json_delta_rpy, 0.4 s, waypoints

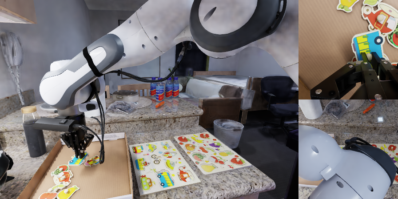R 566 443 74, 0 -2 -100, 65 76 -2, 12. Camera 10 421 413, 87 -43 -25, -44 -90 0

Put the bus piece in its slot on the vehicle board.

{"arm": {"position": {"x": -115.1, "y": -169.1, "z": 7.5}, "rotation": {"roll": -0.1, "pitch": 0.1, "yaw": 10.3}, "grip": 0.00}}
